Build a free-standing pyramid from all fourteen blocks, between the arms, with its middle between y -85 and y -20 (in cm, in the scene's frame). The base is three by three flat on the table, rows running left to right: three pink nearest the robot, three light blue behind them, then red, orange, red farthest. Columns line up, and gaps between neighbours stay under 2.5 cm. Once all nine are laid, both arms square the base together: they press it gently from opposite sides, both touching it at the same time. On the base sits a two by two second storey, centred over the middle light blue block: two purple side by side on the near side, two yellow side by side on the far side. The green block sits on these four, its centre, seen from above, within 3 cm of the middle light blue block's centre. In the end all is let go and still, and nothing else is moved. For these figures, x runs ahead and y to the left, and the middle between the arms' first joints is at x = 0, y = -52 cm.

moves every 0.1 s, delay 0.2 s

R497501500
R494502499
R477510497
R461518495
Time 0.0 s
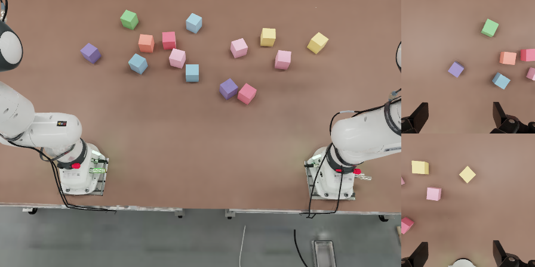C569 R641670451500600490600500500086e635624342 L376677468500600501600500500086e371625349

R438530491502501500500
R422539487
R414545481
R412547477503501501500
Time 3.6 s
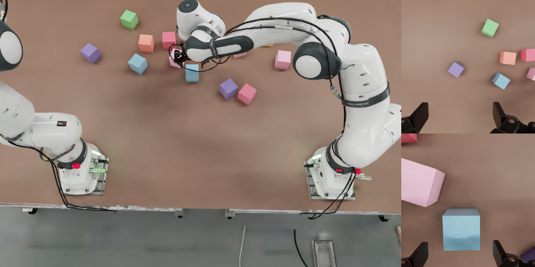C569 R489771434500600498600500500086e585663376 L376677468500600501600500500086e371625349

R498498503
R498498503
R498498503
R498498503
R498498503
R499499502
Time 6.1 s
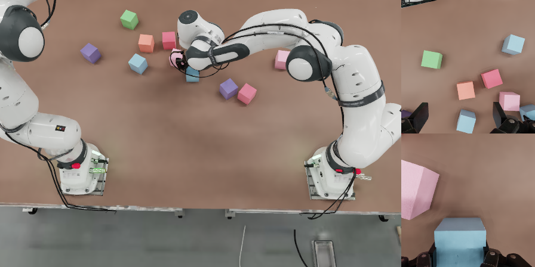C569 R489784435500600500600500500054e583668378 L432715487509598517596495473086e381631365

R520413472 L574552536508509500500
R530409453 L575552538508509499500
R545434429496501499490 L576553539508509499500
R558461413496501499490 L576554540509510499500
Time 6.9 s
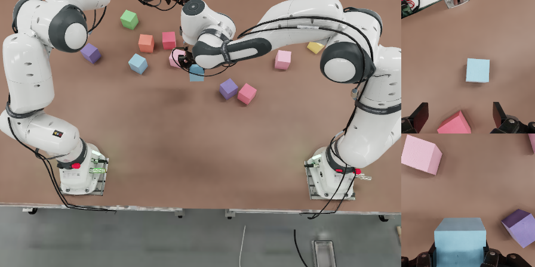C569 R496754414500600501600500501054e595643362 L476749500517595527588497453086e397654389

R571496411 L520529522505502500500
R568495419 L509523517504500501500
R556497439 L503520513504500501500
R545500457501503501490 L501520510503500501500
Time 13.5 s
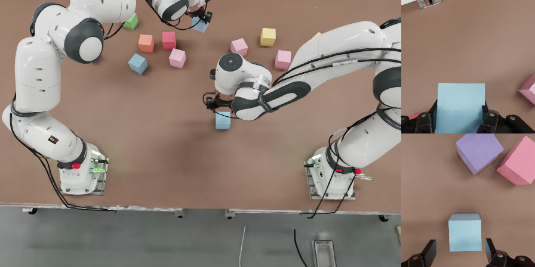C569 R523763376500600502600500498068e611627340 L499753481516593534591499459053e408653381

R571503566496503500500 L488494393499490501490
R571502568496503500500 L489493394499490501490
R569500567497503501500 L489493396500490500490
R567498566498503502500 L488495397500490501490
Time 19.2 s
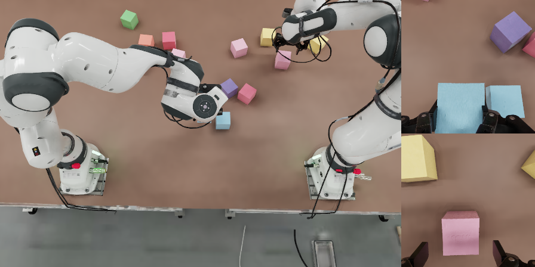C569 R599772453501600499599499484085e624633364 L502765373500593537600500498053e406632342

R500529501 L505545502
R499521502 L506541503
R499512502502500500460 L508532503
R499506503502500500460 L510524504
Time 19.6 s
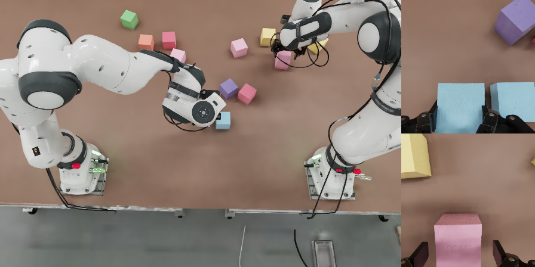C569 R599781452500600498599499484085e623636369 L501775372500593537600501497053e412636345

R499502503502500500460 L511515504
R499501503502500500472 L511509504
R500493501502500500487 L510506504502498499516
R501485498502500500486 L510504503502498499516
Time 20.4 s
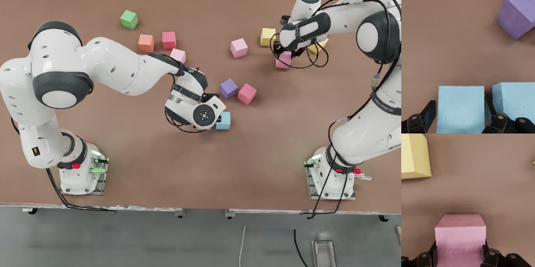C569 R599780452501600499599499484054e623635368 L502782373501593536600500498069e416639346

R455432448501499501490 L499460500
R445459434501499501490 L498434501
R440485425 L490429509499499501500
R440499423500501501490 L481433517
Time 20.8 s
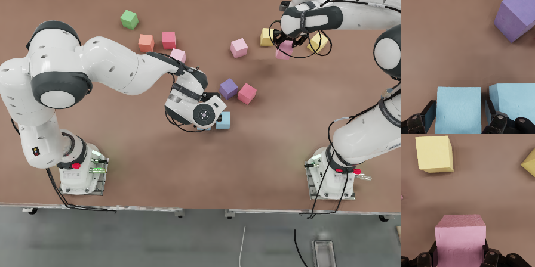C569 R590756446501600499599499488054e625627352 L503778373502593537600499498069e414637346

R441503424500501501490 L464457536495500502517
R442501428501501501490 L448481551492500503517
R443499430502501502490 L437497564490500503517
R443497430503501502490 L434503572488500501505
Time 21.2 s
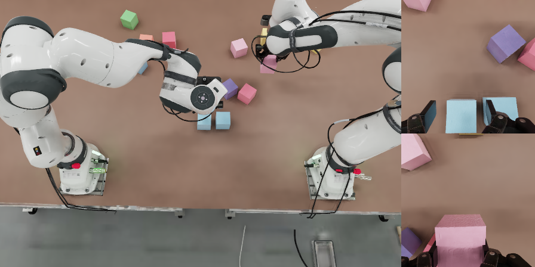C569 R570754425502600498600498492054e623625341 L501760381503593537600499497075e403631343

R443496431503501502490 L433503573488501500500
R443496431503501502490 L434500572488501499500
R443496432503501502490 L436498570489501499500
R442497433502502502490 L438496569490501499500
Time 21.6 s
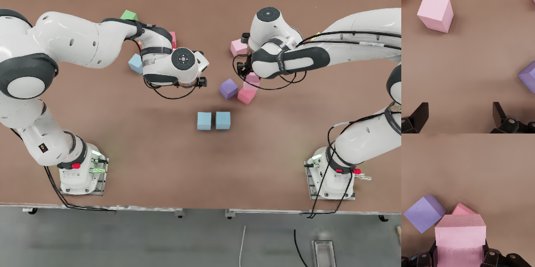C569 R550755404502600498600498495054e621624336 L483761406500596528600501496086e396629347

R441497434502502502490 L440496569490502499500
R438497435501501502490 L443497570490502499500
R436499436 L446497573490502499500
R434502437500500501490 L448499575489502499500
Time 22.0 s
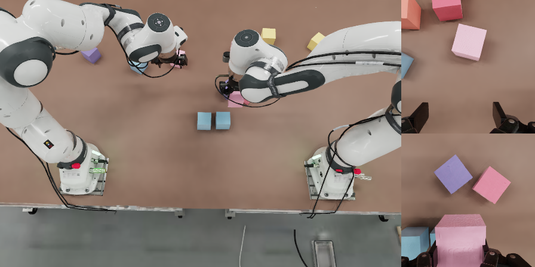C569 R532754383501600499600499498054e618624332 L463760430500598520600502494086e391629353

R437505443 L450503577488502500500
R439506447500500499490 L452506580487502499500
R452509461 L458509577488501499500
R463511473 L463510573488501499500
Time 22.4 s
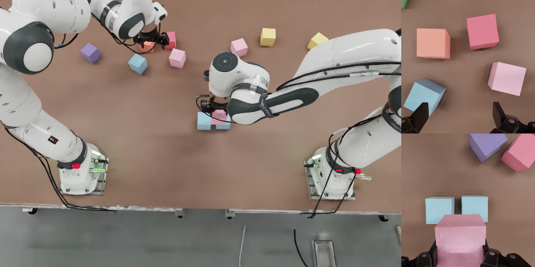C569 R515752363500600501600500500054e613626333 L443758453499599512600502492086e388631360

R477517487 L476512555490501498500
R487522497 L489514540492501498500
R492526501 L502520522494501497500
R493528501500503501490 L509524509495501497500
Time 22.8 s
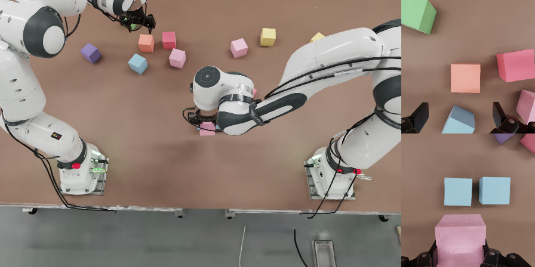C569 R505755355501600500600499501054e606629339 L428759474498600505600503491086e388637373

R492524501500503502490 L511528501495501497500
R492519500500503502490 L511529499496500497500
R493512500501503502490 L511524500497500496500
R493506500502502502490 L512519501498500496500
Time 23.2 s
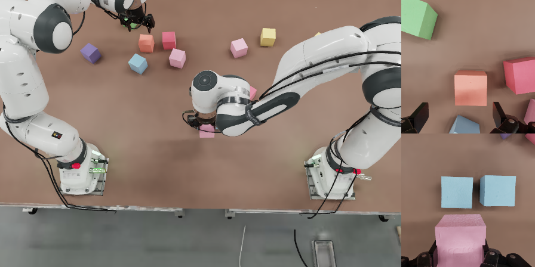C569 R505762355502600499600498501054e603631342 L427765478497600502599503490086e390641379

R493502500502502502490 L511513502498500496500
R493501500502502502490 L511507501498500496500
R494501500501503502490 L511505501498500496500
R494501501501503502490 L511504501498500496500
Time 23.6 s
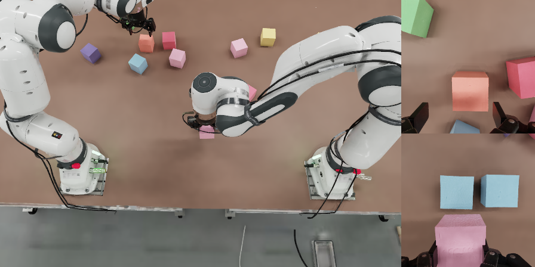C569 R505764355502600499600498501054e601632344 L427770478497600501599503490086e390643381

R494501501501503502490 L511504501498500496500
R494501501501503502490 L511504501498500496500
R494501500501503502490 L511504501498500496500
R494501500501503502490 L509504501499500497500
R495501500501502502490 L506504501
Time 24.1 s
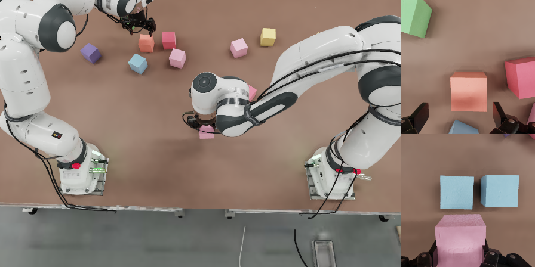C569 R505764355502600499600498501054e601632344 L428770478498600501599502490086e391643381

R495501500 L503503500
R495501500 L502501500
R496501500
R496501500
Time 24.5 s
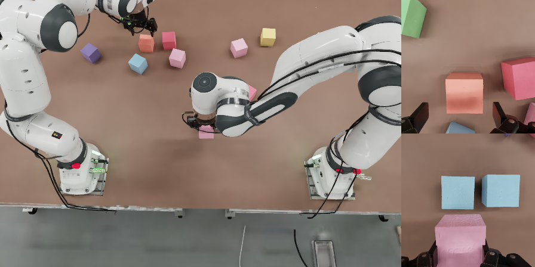C569 R504764355501600499600499500054e601632344 L429771478500600500599500490086e391644382

R496501500
R496502500
R496502500
R497502499
R497502499
R498502499
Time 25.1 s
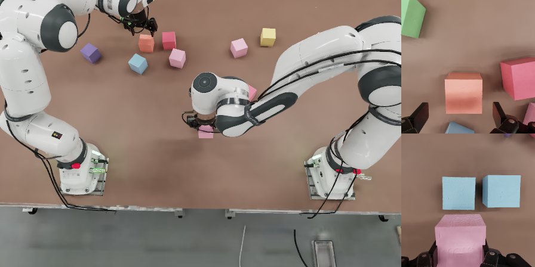C569 R504764355501600499600499500054e601632344 L430771478500600500599500490086e391644382

R498502499
R498502499
R498502499
R497502497
R496502494501502501490
R496506494
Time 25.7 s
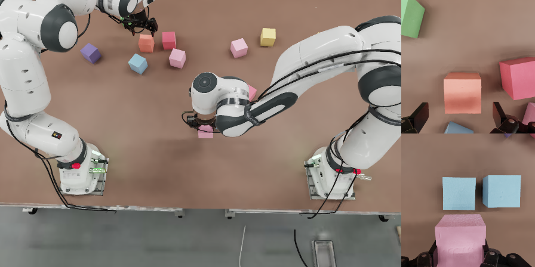C569 R503764355501600499600499499054e601632344 L430771478501600500599499490086e391644382

R497510495
R498520498 L500505500
R499529500 L500510500
R500536502 L500520499
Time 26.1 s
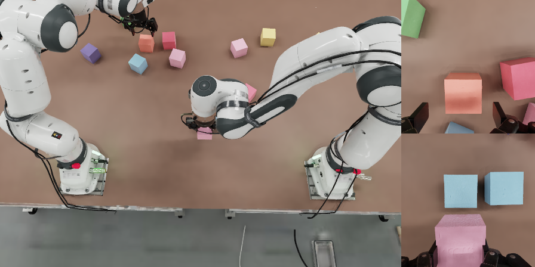C569 R502765354500600501600500498054e600632344 L430771478500600500599500490086e391644382

R500541501 L500529499
R501538501 L500532499
R500533500 L500532498
R500524500 L500524498
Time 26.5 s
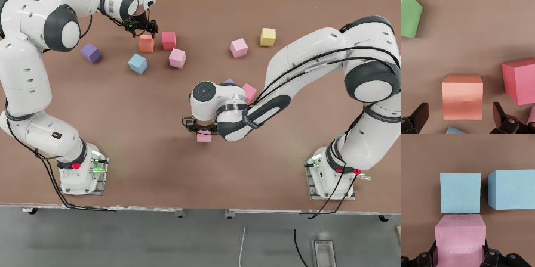C569 R502775354500600501600500498054e596636348 L430775478500600500599500490086e392646384

R498517501 L500516499
R498509501 L500507499499500500460
R497503501 L500502500500500500460
R497501501500501500515 L500499500500500500460
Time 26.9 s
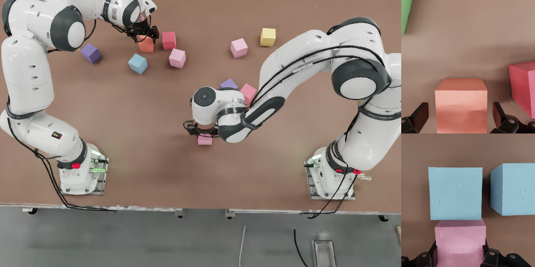C569 R503783354500600500600500498054e592639351 L430783478500600500599500490086e393649387

R498501501500501500515 L500498500500500500470
R498500501500501500515 L499490498500500500483
R498500501500500500506 L499481496500500500483
R501491501 L500454493500500500483
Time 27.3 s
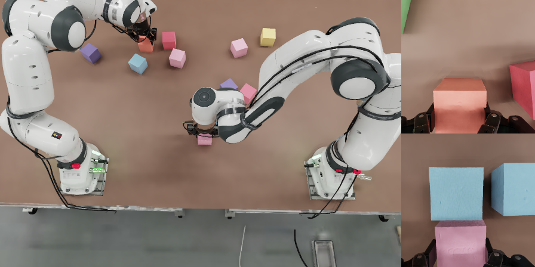C569 R503783354500600500600500498065e591640351 L430784478500600500599500490058e393649387

R503483500 L502427490
R504456500 L511412478
R506430501 L520407467499499501490
R511424512 L532431451
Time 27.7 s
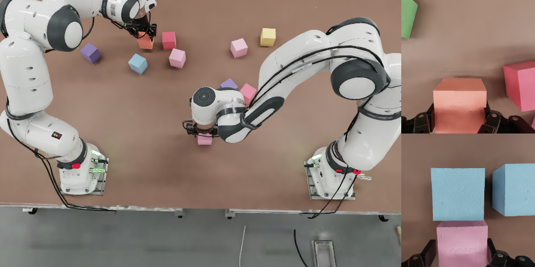C569 R502782354500600500600500498068e592639351 L431775478501600501599499489058e392646383

R516428524501497499500 L539459440499497501490
R526452546501494499518 L543484432498496501490
R532475563500492499518 L542498429498496502490
R538492578498491499517 L540501431499496502490
